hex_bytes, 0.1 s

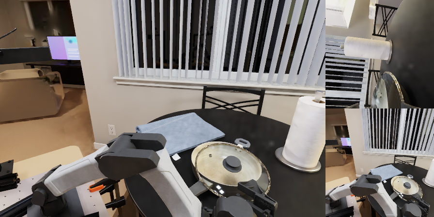R 267 458 410, 82 6 57, 4 99 -15, 73. Camera 563, 0 40 92, 100 1 0

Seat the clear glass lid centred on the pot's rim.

8008008007F47FE804001
